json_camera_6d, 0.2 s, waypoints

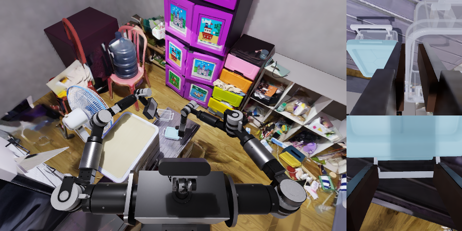R 68 145 1455, -2 56 83, 20 -81 55, 42. L -115 18 1446, 45 57 69, 19 -81 55, 9. Camera 1333, 1 -56 -83
{"right": {"position": [0.068, 0.145, 1.455], "rotation": [-0.979, -0.177, 0.099, 0.202, -0.808, 0.553], "gripper": 0.042}, "left": {"position": [-0.115, 0.018, 1.446], "rotation": [-0.873, 0.114, 0.474, 0.194, -0.810, 0.553], "gripper": 0.009}}

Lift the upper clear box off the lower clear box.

{"right": {"position": [0.071, 0.135, 1.439], "rotation": [-0.979, -0.177, 0.099, 0.202, -0.804, 0.559], "gripper": 0.041}, "left": {"position": [-0.115, 0.018, 1.446], "rotation": [-0.874, 0.112, 0.474, 0.195, -0.810, 0.553], "gripper": 0.000}}
